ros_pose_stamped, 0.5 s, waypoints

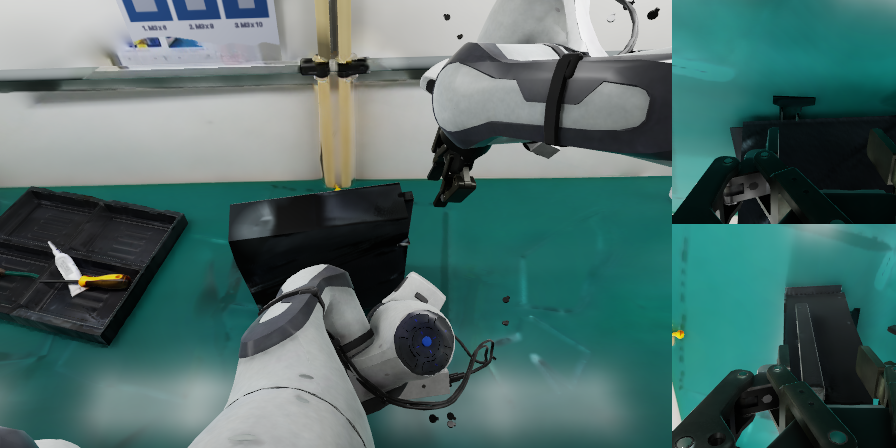R 511 -169 308, 13 17 -98, -99 -4 -14, 53. L 377 -65 88, 51 8 -86, -12 99 2, 67. Camera 9 -13 795, 66 3 -75, 0 -100 -3
right_pose: {position: {x: 0.5112, y: -0.1693, z: 0.3085}, orientation: {x: -0.721, y: 0.684, z: 0.010, w: 0.107}}
right_gripper: {position: 0.0528}
left_pose: {position: {x: 0.3766, y: -0.0646, z: 0.0879}, orientation: {x: -0.054, y: 0.962, z: 0.026, w: 0.267}}
left_gripper: {position: 0.0667}

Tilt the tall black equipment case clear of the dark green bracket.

right_pose: {position: {x: 0.5154, y: -0.1602, z: 0.3110}, orientation: {x: -0.737, y: 0.667, z: 0.020, w: 0.105}}
right_gripper: {position: 0.0532}
left_pose: {position: {x: 0.3871, y: -0.0783, z: 0.0779}, orientation: {x: -0.058, y: 0.957, z: 0.020, w: 0.283}}
left_gripper: {position: 0.0671}
